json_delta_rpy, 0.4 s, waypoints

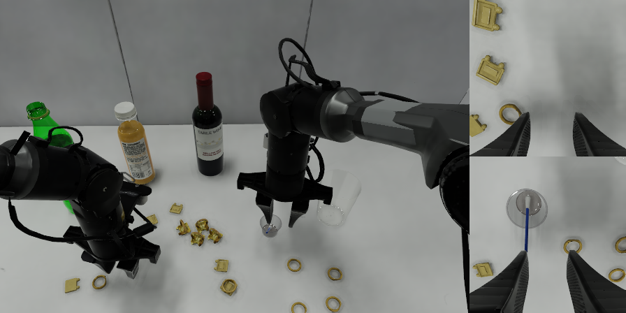R 340 -104 90, -3 -2 -100, -25 -97 2, 29. L 268 158 48, 1 4 -100, -21 -98 -4, 34. Camera -8 -31 561, 72 1 -69, 1 -100 0

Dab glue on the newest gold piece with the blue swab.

{"right": {"position": {"x": -2.4, "y": 23.6, "z": -43.2}, "rotation": {"roll": 0.2, "pitch": -0.4, "yaw": -1.8}, "grip": 0.30}, "left": {"position": {"x": -6.4, "y": 49.2, "z": -10.2}, "rotation": {"roll": -2.0, "pitch": 1.3, "yaw": 1.4}, "grip": 0.34}}
